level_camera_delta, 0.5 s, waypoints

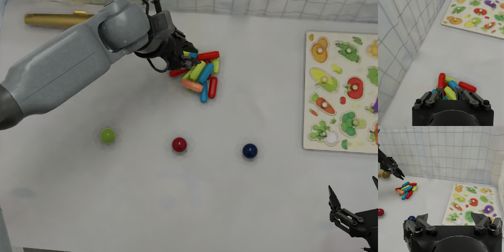R 317 1113 151, -18 57 80, 98 2 20, 89. L 17 1236 457, 51 85 13, 25 0 -97, 27. Camera 1331, 0 97 23, 100 0 0

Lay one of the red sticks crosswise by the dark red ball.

L509501525498514510499
